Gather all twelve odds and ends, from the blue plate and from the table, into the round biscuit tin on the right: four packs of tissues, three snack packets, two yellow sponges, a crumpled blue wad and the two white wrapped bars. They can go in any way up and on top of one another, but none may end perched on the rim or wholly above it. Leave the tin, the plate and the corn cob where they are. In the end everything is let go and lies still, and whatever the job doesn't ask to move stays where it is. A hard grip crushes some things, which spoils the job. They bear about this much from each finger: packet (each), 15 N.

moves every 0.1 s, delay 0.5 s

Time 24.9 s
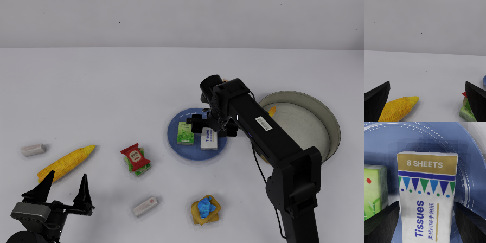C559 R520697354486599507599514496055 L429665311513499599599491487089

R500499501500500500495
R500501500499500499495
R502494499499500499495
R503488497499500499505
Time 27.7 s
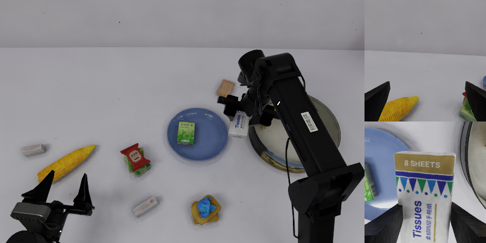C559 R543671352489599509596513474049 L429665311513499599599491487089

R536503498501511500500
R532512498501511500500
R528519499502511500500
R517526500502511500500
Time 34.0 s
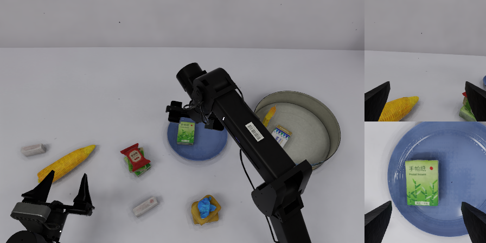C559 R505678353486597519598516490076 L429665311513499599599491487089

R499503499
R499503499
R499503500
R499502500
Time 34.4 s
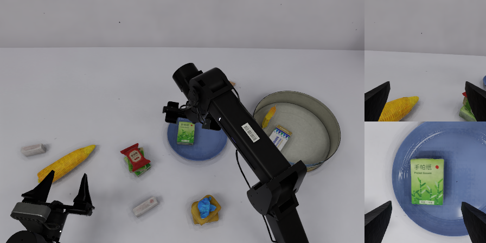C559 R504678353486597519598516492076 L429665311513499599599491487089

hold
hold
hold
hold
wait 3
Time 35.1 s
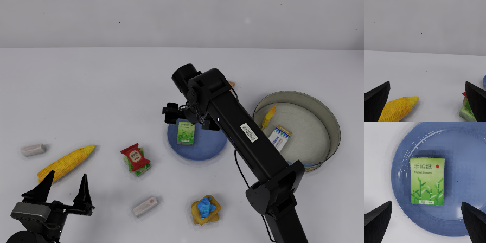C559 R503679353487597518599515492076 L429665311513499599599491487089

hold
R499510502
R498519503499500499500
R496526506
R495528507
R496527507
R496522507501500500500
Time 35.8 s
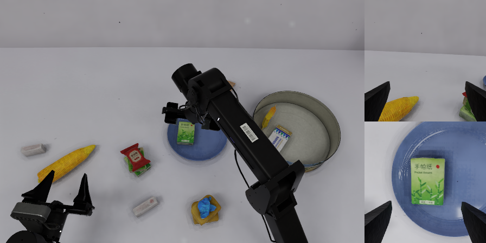C559 R503680353487598518599515492076 L429665311513499599599491487089

R496515506
R497513504
R498508502500500500495
R500503501500500500495
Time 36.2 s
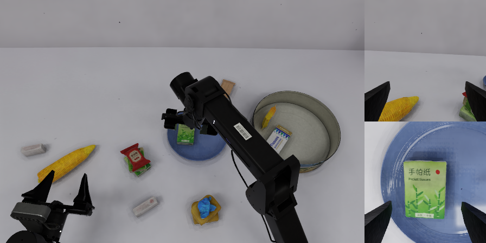C559 R502691354488598516599513492076 L429665311513499599599491487089

R500501501500500500490
R500500501500500500490
R500500501500500500490
R501501500500500500490
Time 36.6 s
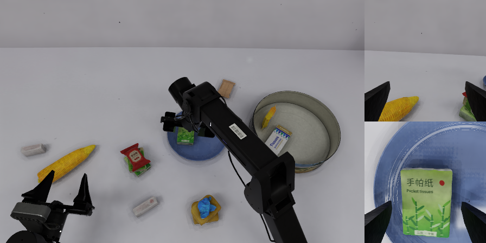C559 R501696356488598517599513492075 L429665311513499599599491487089

R500500500500500500490
R500500500500500501490
R500499501500500501490
R500499501500500501490
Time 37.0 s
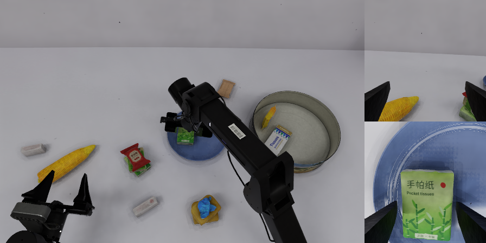C559 R501696356488598517599513492061 L429665311513499599599491487089

R500499500500500500493
R499499500500500500495
hold
hold
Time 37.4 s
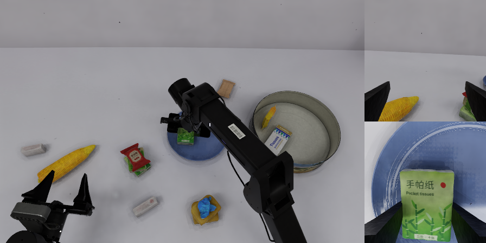C559 R501696356489598517599513492048 L429665311513499599599491487089

R501493497500500500506
R501486496
R503474495
R503466494
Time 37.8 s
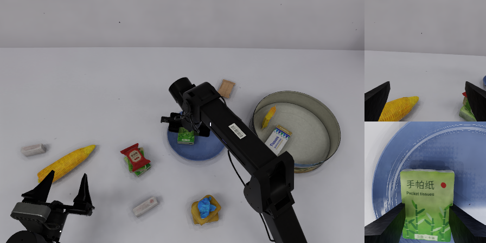C559 R502696356488598517599513492045 L429665311513499599599491487089

R504465493502500501500
R505468492
R503478495
R503488496
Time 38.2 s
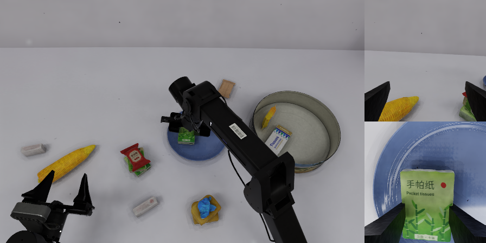C559 R502692355489598517599513492045 L429665311513499599599491487089

R502497497
hold
hold
hold
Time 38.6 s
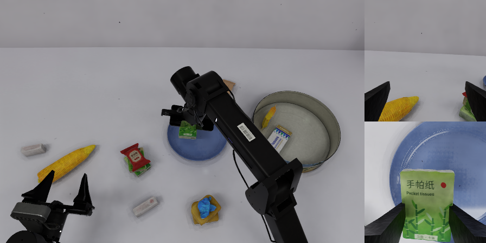C559 R503680354487597519599515493045 L429665311513499599599491487089

hold
R508494499500498500500
R516489498501496501500
R528487498501493501500
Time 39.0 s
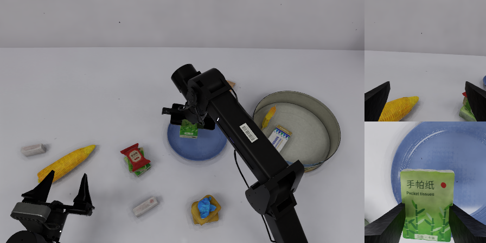C559 R503679353487597519599514493045 L429665311513499599599491487089

R533487500501491501500
R535493499500489500500
R535496497500488500500
R534497496501488501500
R534496497501488501500
R534497498501488501500
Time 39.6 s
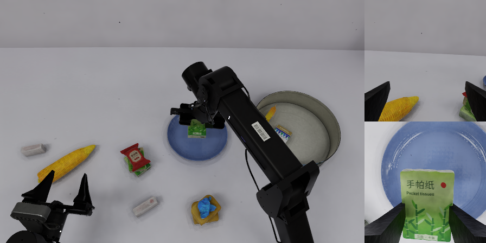C559 R513675352486598517599514499045 L429665311513499599599491487089

R535498497501488501500
R534498496501488501500
R534497496501488501500
R533498496501487501500
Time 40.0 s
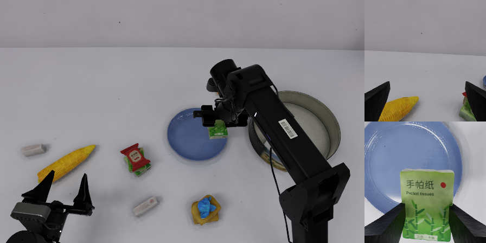C559 R527675351485598514598514512045 L429665311513499599599491487089

R534498495500487501500
R534499494500487501500
R534501494500488502500
R533504494500488502500
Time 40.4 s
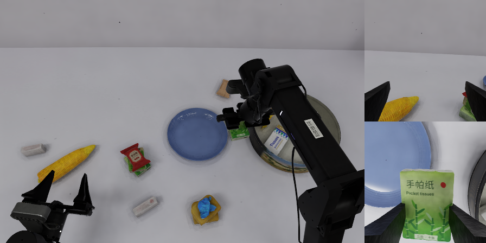C559 R541675349483598512596513525045 L429665311513499599599491487089

R532507494500488502500
R527512495500488501500
R520514496501490502500
R513513498501492502500
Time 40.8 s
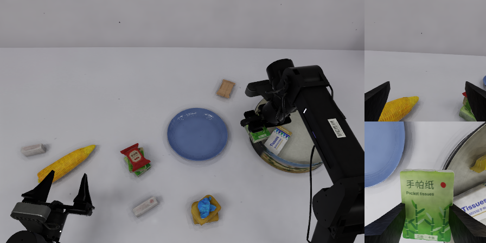C559 R556675348482598509592513538045 L429665311513499599599491487089

R505512500501495502500
R500512500501497502500
R498511500501498502500
R499509500
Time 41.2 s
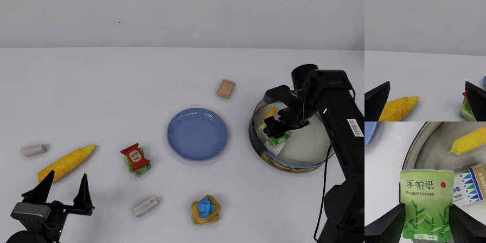C559 R568680347481598506586514549045 L429665311513499599599491487089

R499506501
R498505501
R497505500
R497506499
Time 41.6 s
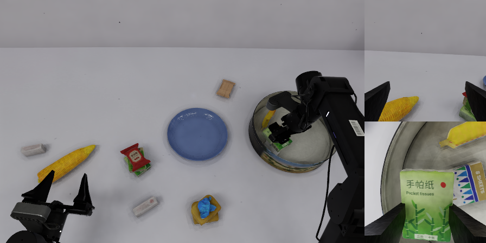C559 R570685346481598505584514553045 L429665311513499599599491487089

R497504500
R497500501501500502521
R497498500501500502521
R497498499500500502512
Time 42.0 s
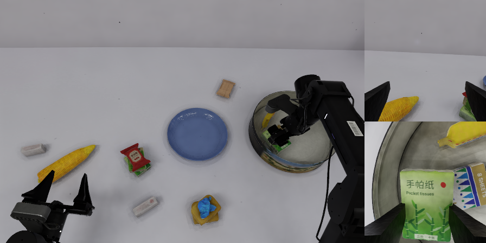C559 R570688346481598505584513553045 L429665311513499599599491487089

R497498499
R497498499
R498498500
R499498500
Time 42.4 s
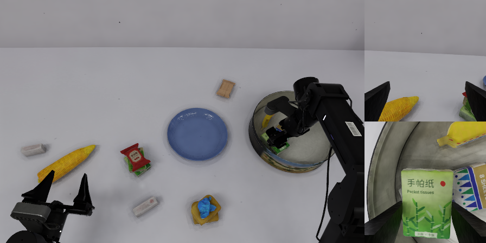C559 R570690346481598506584513553064 L429665311513499599599491487089

hold
hold
hold
hold
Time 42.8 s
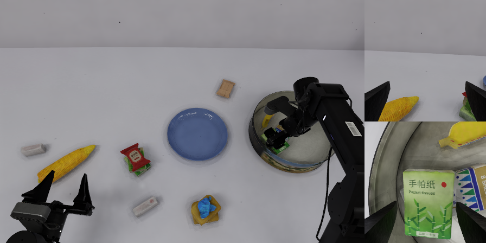C559 R570689346480598506583514553065 L429665311513499599599491487089

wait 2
R500490500
R500481500
R494475507503504500500
R489475514505509500500
R483481523508514499500
R480489527510517498500
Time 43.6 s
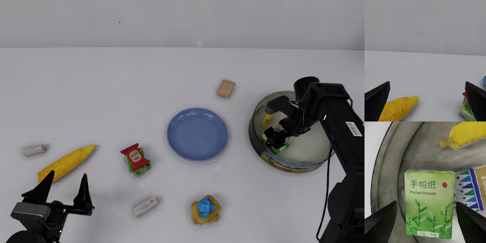C559 R569688347479598506583515553065 L429665311513499599599491487089

R480495531511520497507
R481496534512521497507
R481497535513521498500
R481500535513521498500
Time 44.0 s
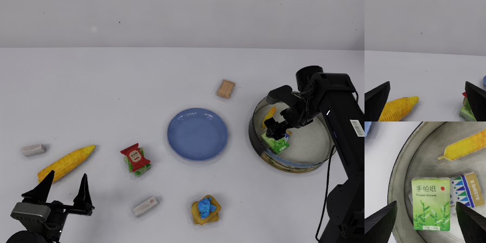C559 R566678351480597514587512547065 L429665311513499599599491487089

R481501535513521498500
R482501536513521497500
R482500536513521497500
R482501536513521497500
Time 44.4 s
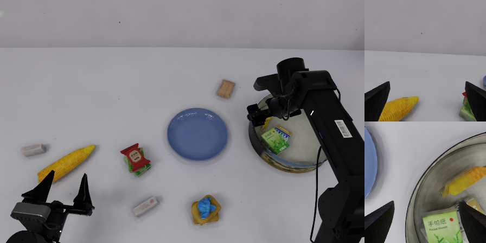C559 R557676362487594531596504528071 L429665311513499599599491487089

R483502535513521498500
R484502533513521498500
R492502522509515498500
R493503519508513498500
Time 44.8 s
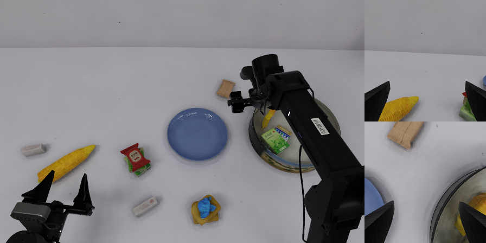C559 R548676374498588547600499505071 L429665311513499599599491487089

R493503520508513498500
R492505519507513498500
R494506512505510498500
R498507509504508498500
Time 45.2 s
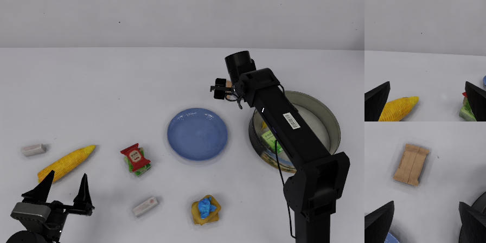C559 R540677385511581557599498484071 L429665311513499599599491487089

R500507509504508497500
R499507509504507497500
R498507507503506498500
R499506507503506498500
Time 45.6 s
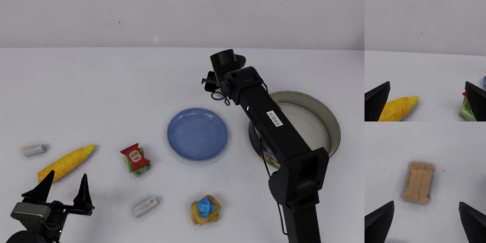C559 R536678391518577561596499472071 L429665311513499599599491487089

R500506506503505498500
R500507504502504498500
R500507505502504498500
R501505504502504498500
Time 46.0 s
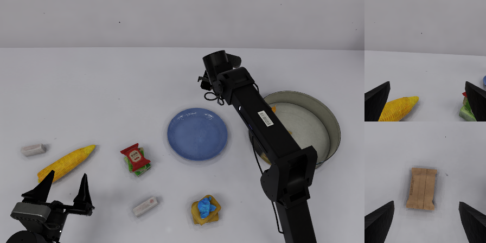C559 R535680394523574563594500466071 L429665311513499599599491487089

R502505501501503498500
R503503501501502498500
R503503501501502498500
R503501502502502498500
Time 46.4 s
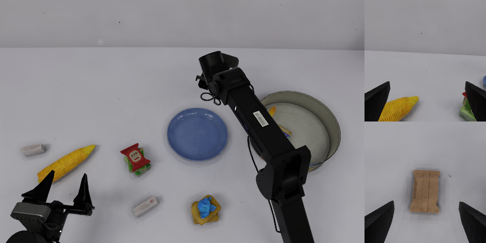C559 R534681395525573564593501463071 L429665311513499599599491487089

R503501502502502498500
R501500501
hold
hold
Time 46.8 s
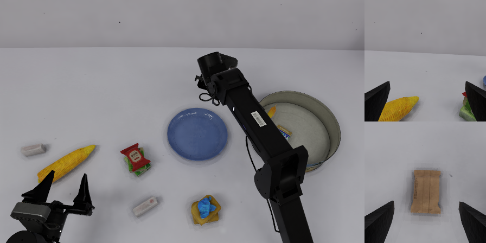C559 R534682395525573563593500463071 L429665311513499599599491487089

hold
hold
R502508505501501500500
R502515510
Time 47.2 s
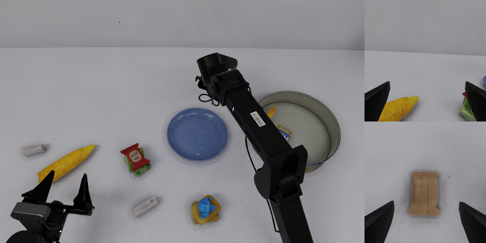C559 R534682395527572564592499461071 L429665311513499599599491487089

R505524514501502500500
R507531515
R507529514
R506525513
R504519511
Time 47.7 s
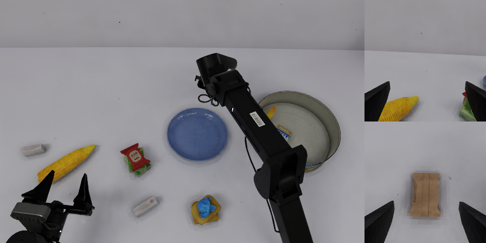C559 R534683397528571565592500461071 L429665311513499599599491487089

R502517509498500500500
R500512505
R501511500497499500500
R500507499498499500495
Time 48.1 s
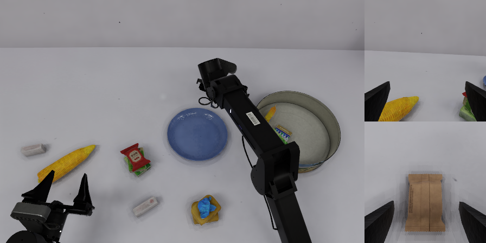C559 R537694402530571564591500458071 L429665311513499599599491487089

R500506500498499501495
R500505500498499500493
R500505499498499500493
R500505499499499500493
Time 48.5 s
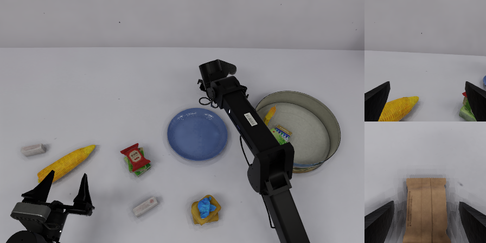C559 R538698404530571564591499458071 L429665311513499599599491487089

R500505499499499500493
R499501501500499501493
R499498501500500501493
R500498501500500500493
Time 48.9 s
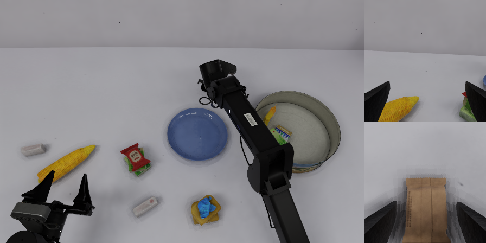C559 R538698404530571564591499458062 L429665311513499599599491487089

R500502499499500500493
R500506498499500499493
R500505499499500499493
R500503499499500500493
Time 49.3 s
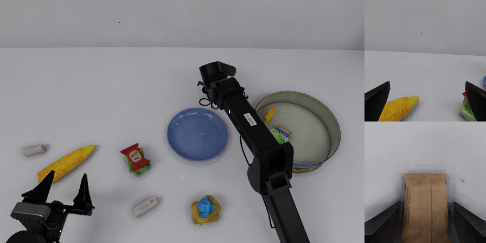C559 R538698404529572563591500459052 L429665311513499599599491487089

R500503498499500500493
R500503499499500500493
R500502499499500500495
R500502499499500500495
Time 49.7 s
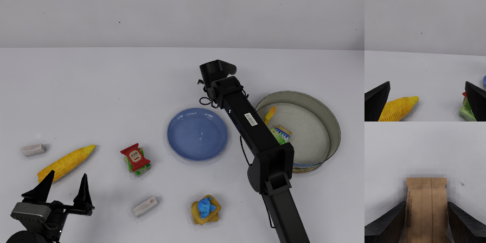C559 R538698405529571564591500459044 L429665311513499599599491487089

R498494495500500500506
R497486492502500501500
R494475487
R491464489504500501500
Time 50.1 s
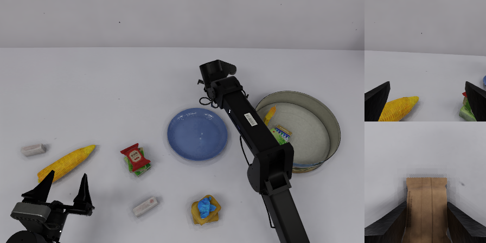C559 R538698405529571564591500459042 L429665311513499599599491487089

R491457490504500501500
R493457490503501501500
R497469493503501500500
R499478496503501500500
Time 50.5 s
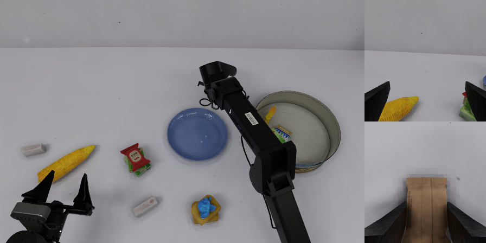C559 R537697401530573562591498459042 L429665311513499599599491487089

R500485501504502500500
R501488502504502500500
R500488503504501500500
R500489504504501500500
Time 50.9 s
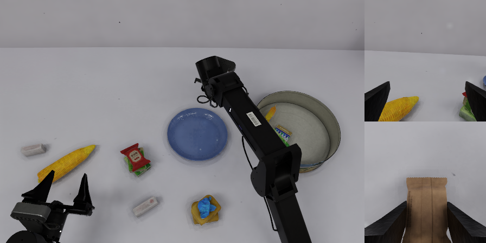C559 R534686396528573562592499460042 L429665311513499599599491487089

R500488504504501500500
R500489504504501500500
R500493502
R500495502
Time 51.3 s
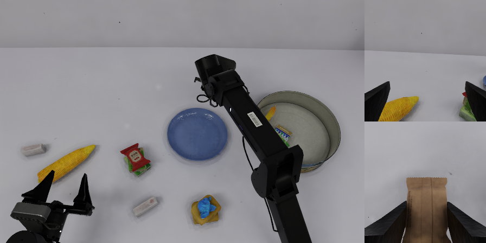C559 R534685396529573562591499459042 L429665311513499599599491487089

R500496501
R500496501
R500497501
hold
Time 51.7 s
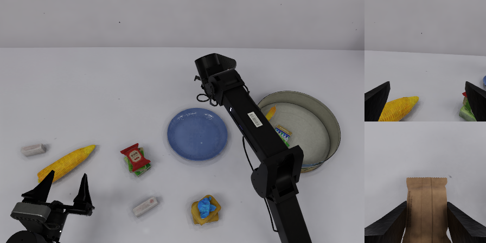C559 R534683396529571564591499459042 L429665311513499599599491487089

hold
hold
R507495496
R514488494499501501500
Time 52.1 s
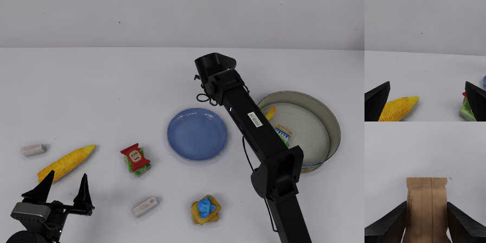C559 R534682397529571565591500459042 L429665311513499599599491487089

R524485492499502503500
R532488489498502504500
R534494487498502504500
R532496488498502504500
R530497488498501504500
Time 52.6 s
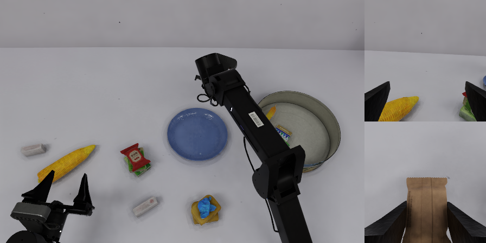C559 R536680395530571564591500458042 L429665311513499599599491487089

R530498487498501504500
R532499487499501504500
R531500488499501504500
R531500488499501504500
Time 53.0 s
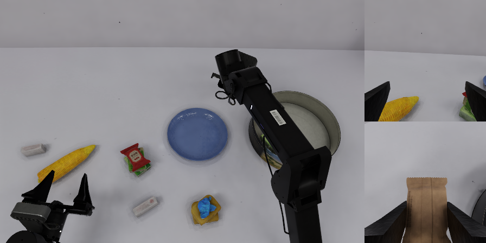C559 R549676390530574560589502454042 L429665311513499599599491487089

R531500488498501504500
R531501488498501504500
R531502487498501504500
R531506487498501504500
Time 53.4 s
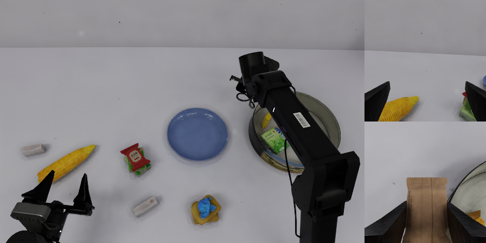C559 R563676385529577558587505450042 L429665311513499599599491487089

R530508488499500504500
R527515489499500503500
R523518491499500503500
R512513496
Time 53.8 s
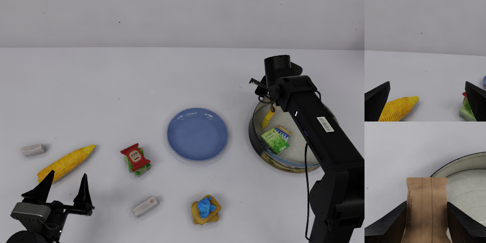C559 R576676379528579554584507446042 L429665311513499599599491487089

R506513499500499502500
R502514500
R502516499500500502500
R502513500
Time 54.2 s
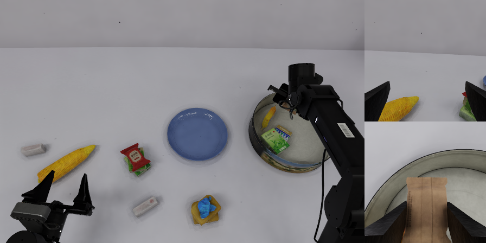C559 R587682374527582551582508444042 L429665311513499599599491487089

R501511501
R499512501
R499511501
R499510501
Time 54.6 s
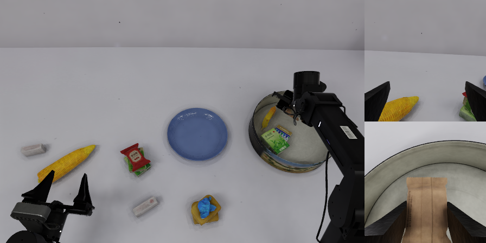C559 R590687373526582550582509443042 L429665311513499599599491487089

R499509501
R499508501
R499507501
R499505501500499501519
